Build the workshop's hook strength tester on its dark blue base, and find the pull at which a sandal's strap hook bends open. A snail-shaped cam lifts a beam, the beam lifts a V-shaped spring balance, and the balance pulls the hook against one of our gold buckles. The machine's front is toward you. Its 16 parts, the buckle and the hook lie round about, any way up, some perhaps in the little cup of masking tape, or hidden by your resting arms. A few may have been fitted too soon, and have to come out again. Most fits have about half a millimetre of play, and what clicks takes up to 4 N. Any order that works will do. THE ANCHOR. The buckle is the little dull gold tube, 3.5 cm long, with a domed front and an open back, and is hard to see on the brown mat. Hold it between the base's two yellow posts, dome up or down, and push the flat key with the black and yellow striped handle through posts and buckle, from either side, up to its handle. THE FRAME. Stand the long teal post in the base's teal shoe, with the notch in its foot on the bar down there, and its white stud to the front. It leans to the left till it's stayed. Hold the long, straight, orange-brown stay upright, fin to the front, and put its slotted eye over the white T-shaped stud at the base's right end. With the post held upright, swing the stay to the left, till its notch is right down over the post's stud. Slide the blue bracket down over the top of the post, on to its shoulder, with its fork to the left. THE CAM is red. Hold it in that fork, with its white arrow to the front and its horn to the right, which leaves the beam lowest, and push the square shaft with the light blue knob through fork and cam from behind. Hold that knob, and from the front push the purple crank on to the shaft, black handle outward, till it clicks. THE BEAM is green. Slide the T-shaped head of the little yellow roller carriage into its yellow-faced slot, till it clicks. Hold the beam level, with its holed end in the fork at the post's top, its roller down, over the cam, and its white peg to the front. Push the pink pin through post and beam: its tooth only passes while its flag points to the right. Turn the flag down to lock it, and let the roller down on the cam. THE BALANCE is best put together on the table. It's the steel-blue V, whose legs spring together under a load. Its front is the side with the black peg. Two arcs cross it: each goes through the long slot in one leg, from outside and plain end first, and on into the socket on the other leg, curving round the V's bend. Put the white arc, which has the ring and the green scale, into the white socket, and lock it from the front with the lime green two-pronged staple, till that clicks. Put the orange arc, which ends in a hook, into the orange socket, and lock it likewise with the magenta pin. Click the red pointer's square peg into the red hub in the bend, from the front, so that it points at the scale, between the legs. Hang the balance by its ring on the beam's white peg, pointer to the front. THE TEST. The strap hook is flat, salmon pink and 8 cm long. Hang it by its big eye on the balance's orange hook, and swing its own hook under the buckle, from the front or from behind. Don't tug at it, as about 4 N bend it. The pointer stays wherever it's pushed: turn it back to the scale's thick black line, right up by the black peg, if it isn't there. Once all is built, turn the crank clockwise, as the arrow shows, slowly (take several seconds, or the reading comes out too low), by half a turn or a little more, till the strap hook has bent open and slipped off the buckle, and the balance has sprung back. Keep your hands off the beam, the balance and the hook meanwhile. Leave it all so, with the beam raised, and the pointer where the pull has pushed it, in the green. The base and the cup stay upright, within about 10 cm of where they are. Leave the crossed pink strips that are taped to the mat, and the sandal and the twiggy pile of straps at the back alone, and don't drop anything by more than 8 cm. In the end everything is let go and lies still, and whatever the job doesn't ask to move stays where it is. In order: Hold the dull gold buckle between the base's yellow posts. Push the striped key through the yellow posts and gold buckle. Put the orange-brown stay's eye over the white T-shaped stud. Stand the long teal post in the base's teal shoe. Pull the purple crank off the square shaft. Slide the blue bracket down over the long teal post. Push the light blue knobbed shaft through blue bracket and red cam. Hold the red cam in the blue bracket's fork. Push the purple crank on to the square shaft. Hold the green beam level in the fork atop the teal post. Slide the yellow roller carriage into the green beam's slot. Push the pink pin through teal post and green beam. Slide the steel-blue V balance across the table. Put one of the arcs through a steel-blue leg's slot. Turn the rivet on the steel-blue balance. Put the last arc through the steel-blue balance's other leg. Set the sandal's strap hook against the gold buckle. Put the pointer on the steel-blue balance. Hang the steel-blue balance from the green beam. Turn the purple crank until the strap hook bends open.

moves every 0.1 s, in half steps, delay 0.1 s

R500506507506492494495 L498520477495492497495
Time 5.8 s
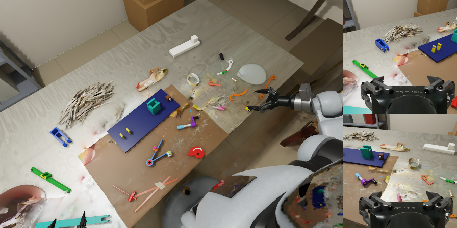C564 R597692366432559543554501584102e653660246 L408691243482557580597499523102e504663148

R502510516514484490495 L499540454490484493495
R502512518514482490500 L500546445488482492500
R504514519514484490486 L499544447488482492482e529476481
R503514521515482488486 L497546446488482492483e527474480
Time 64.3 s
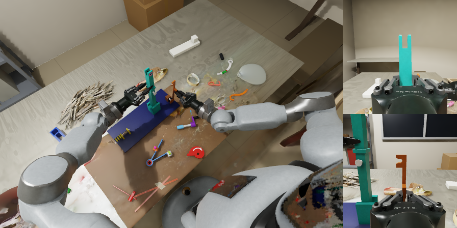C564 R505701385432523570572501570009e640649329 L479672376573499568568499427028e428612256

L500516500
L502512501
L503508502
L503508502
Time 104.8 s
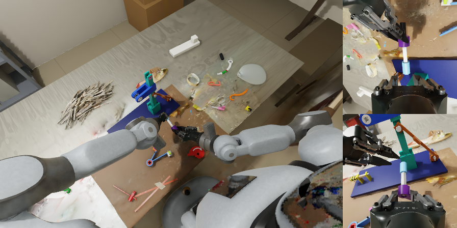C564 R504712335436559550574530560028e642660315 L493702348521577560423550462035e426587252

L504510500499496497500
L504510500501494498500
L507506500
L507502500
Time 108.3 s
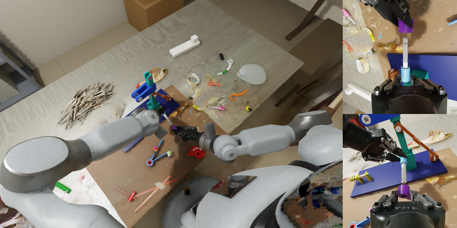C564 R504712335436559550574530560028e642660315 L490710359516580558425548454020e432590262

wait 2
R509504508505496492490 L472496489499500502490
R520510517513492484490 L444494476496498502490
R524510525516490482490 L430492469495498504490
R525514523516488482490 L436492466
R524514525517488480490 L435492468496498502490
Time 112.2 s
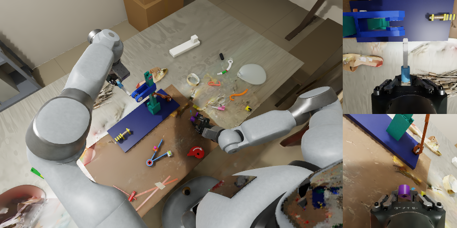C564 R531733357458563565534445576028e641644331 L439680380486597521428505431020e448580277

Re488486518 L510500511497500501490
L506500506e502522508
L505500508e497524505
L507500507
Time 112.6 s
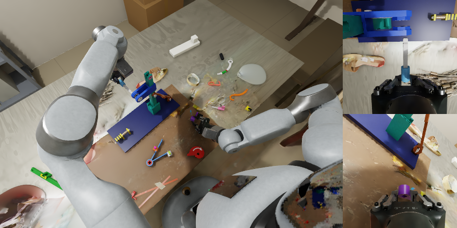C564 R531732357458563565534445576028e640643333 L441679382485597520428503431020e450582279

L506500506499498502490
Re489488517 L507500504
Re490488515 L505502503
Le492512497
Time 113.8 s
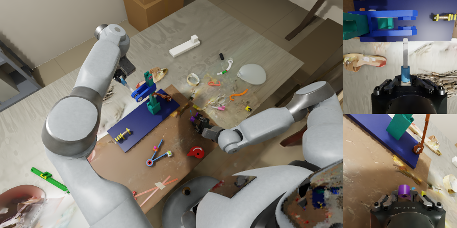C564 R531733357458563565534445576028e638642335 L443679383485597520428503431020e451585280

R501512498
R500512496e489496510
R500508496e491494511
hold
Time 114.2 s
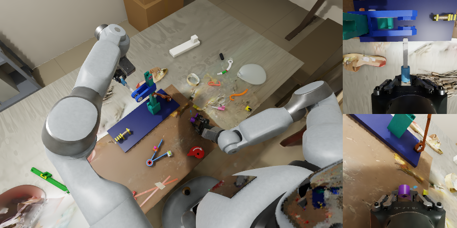C564 R531735357458563565534445576028e637642336 L443679383485597520428503431020e451585280

hold
hold
R500500500500498500514
R500500500500498500512
R502500501500500500510
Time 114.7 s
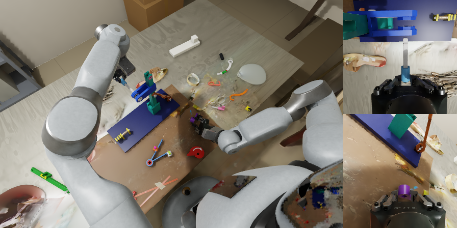C564 R531735357458563565534445576032e637642336 L443680383485597520428503431020e451585280

hold
hold
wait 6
R512482482
R525464461
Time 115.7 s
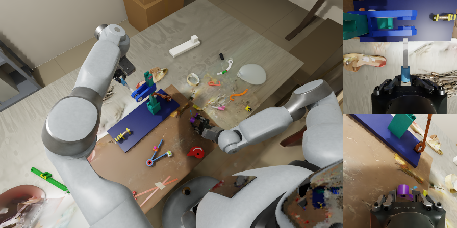C564 R531735357458563565534445576038e637641336 L443680383485597520428503431020e451585280

R523458450494494494500
R514462449489488488500
R502460456483484482513
R497464457481480478513
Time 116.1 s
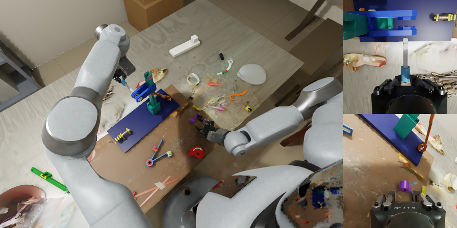C564 R536729348460570559526447581040e641635337 L443680383485597520428503431020e451585280

R492468454481478478521
R493480445482480476514e427416577
R490488441482476476521
R491490444484474478514
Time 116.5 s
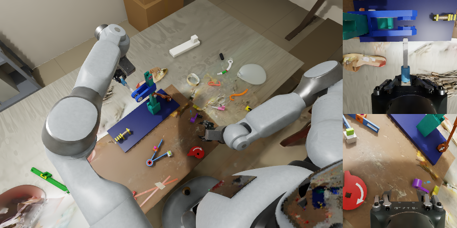C564 R536725337466584542506458591062e634624345 L443680383485597520428503431020e451585280

R496496443483476475521e388412559
R496500440483476475514e378416550
R494502444485476476516
R498508448484478478510
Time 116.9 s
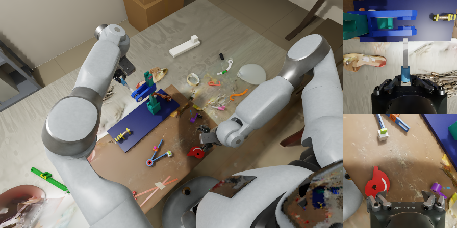C564 R536726323477594524485472595084e613608357 L443680383485597520428503431020e451585280

R498506470490486486506e414446511
R499510483493488486500e420454506
R502516478490486482500
R499514480491488485500
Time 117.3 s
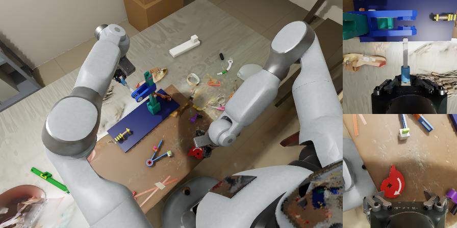C564 R536728315487598512472485595092e596598359 L443680383485597520428503431020e451585280

R498508489494492491500e441468495
R499510494495494492500e438462493
R502512497497492491500
R500514496495492492500
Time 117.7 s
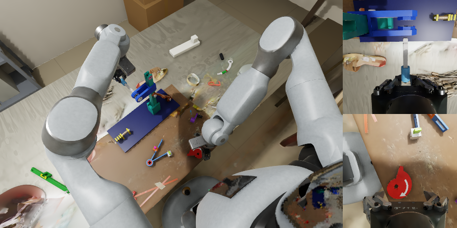C564 R536730312494600506466492594092e584593358 L443680383485597520428503431020e451585280

R500510496497494493500e445472489
R502510497497496493500e436464485
R502508501499494494500
R503508502499496494500
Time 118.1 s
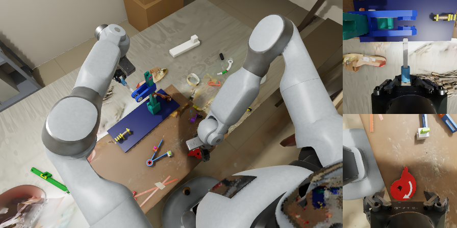C564 R536732310498600502462497592092e575589356 L443680383485597520428503431020e451585280

R502508497496496495500e448474481
R501506498e443466478
R501502510
R503500507
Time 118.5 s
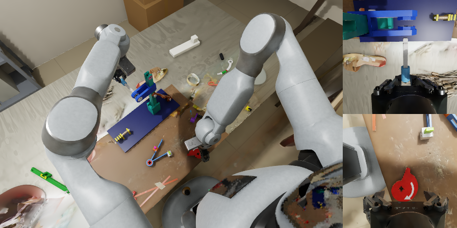C564 R536733309500600500460500592092e567585354 L443680383485597520428503431020e451585280

R502500501
hold
R500514500
R499528502499500497500
R502530501
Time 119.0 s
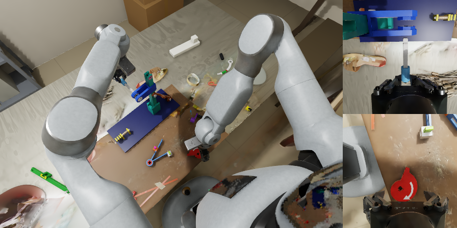C564 R536735310501600500460500592092e566586353 L443680383485597520428503431020e451585280

R502524501
R501516498e482508495
R500510500e483502494
R502506501
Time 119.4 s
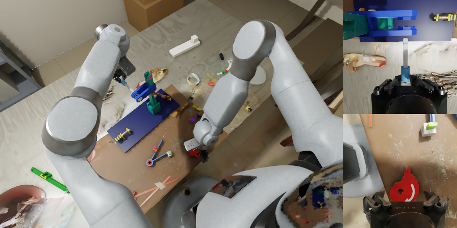C564 R536739309501600500460501592092e563589353 L443680383485597520428503431020e451585280

R501506503
R500504500500500500460
R501502498500500500460
R501500498500500500460
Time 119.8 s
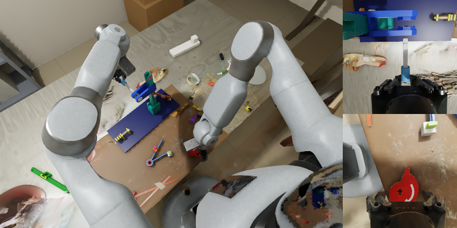C564 R536740310501600500460500592076e562589353 L443680383485597520428503431020e451585280

R501500498500500500460
R500502500500500500460
R501500498500500500460
R501484498
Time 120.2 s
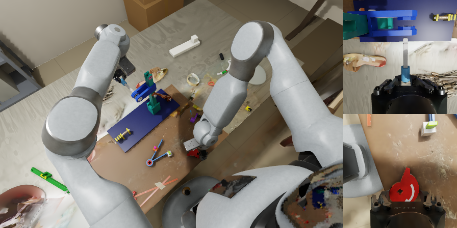C564 R536740310501600500460500592070e563589353 L443680383485597520428503431020e451585280

R500466500
R499454502
R499452502
R500470500
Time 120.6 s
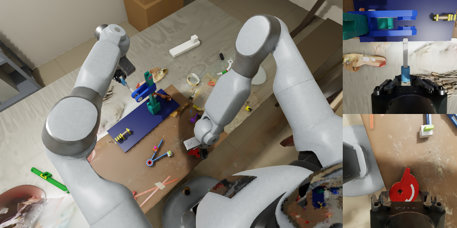C564 R536734310501600500460500592070e564584352 L443680383485597520428503431020e451585280

R498488499
hold
hold
hold
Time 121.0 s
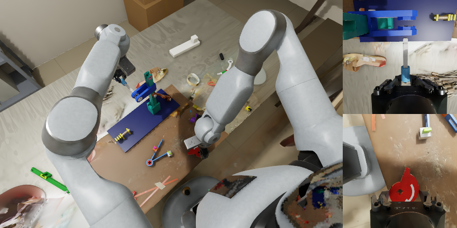C564 R536731310501600500460500592070e567581352 L443680383485597520428503431020e451585280

R485484505498510511490
R469470511495520523490
R464462515493526529490
R467462514493526529490
R467464514494526527490e571488508
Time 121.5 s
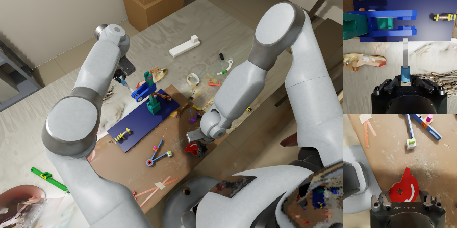C564 R530726311485599497473499596070e578579355 L443680383485597520428503431020e451585280

R464462515494526527490e571494505
R460462517494524527490
R455462518493526529490
R445460522493526529490
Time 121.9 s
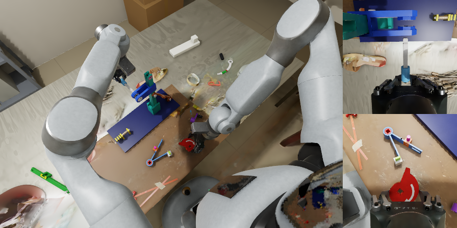C564 R522718315465594498492500600070e592579356 L443680383485597520428503431020e451585280

R443460523494524527490
R440462523494524527490
R439464520493524526490e547538504
R462478514496516517490e534532503
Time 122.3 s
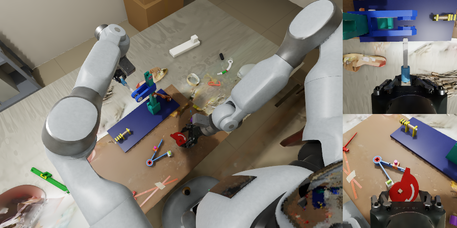C564 R510710319447585501509504600070e601582357 L443680383485597520428503431020e451585280

R460476517495516518490
R446468520494520525490
R462478518496516517490
R462480518496516517490
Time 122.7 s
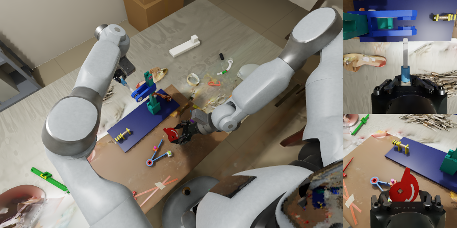C564 R501705322436577506520509598070e606588357 L443680383485597520428503431020e451585280

R447470523495522523490
R462478518496516517490
R461478516496514517490e508538503
R447470523495522523490e503550502
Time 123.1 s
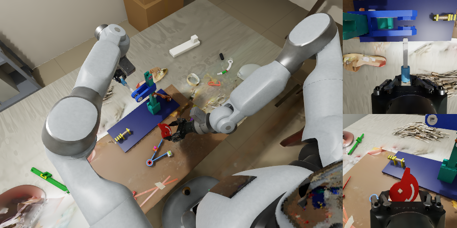C564 R493700325428569511530515594070e606593358 L443680383485597520428503431020e451585280

R460480517496516517490
R461482516496514517490
R446472525494522525490
R461482516496514517490
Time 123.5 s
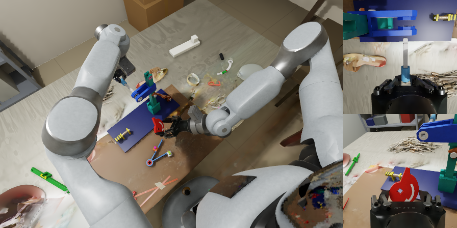C564 R483694330421558520539523589070e605601358 L443680383485597520428503431020e451585280

R461484513496514517490
R447472523496522524490
R461482513496514517490e487546499
R461484513496514517490e493556496
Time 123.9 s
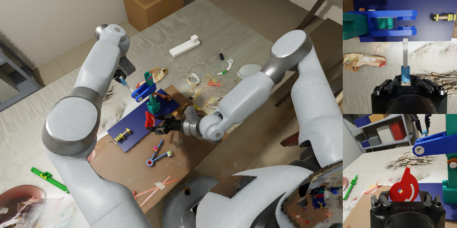C564 R475690333416547528546532583070e600608359 L443680383485597520428503431020e451585280

R449474527495522523490
R460482514495514516490
R460482514496514517490e489562488
R449474524494522525490e484588480
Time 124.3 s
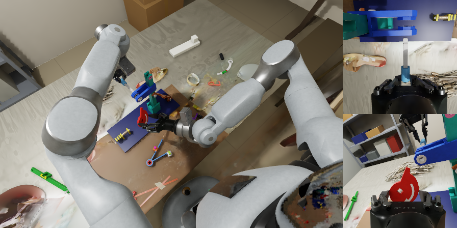C564 R466685336415538536550540577070e596618357 L443680383485597520428503431020e451585280

R443478523490526530490
R445480522493526529490
R452488519494526527490e467600459
R458492518494524527490e475612446
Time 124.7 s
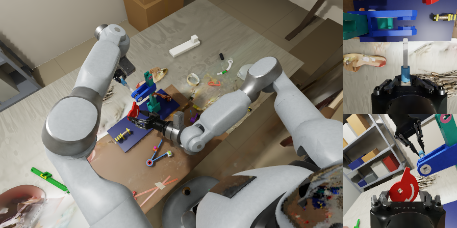C564 R456679341416522550553554566070e589634353 L443680383485597520428503431020e451585280

R466508519490526527490
R466504519492526528490
R470506514493524526490e487626401
R479512518491524521490e494616394
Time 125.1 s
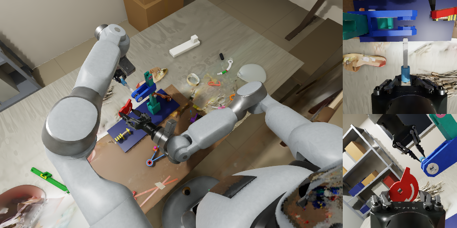C564 R448677343422508562550567555070e584655341 L443680383485597520428503431020e451585280

R486514515493520515490
R496508514496510509490
R505504515498504503490e516534460
R509502515499504502490e524534459
